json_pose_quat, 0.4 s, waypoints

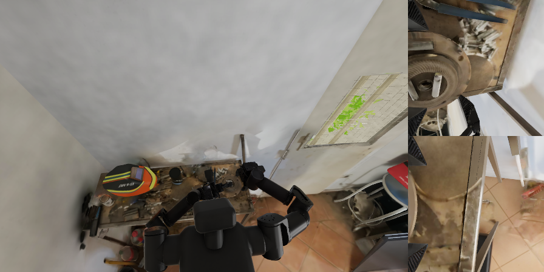R 407 -250 43, -3 16 -99, -99 -13 1, 103. L 398 -142 82, 44 -55 -71, -13 -82 55, 103. Camera -84 25 1250, 63 -4 -78, -9 -100 -3
{"right": {"position": [0.407, -0.250, 0.043], "rotation": [0.050, -0.748, 0.659, 0.064], "gripper": 0.103}, "left": {"position": [0.398, -0.142, 0.082], "rotation": [0.298, 0.924, 0.006, 0.239], "gripper": 0.103}}

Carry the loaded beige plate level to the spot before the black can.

{"right": {"position": [0.385, -0.174, 0.049], "rotation": [0.071, -0.764, 0.636, 0.085]}, "left": {"position": [0.374, -0.103, 0.096], "rotation": [0.315, 0.922, 0.027, 0.225]}}
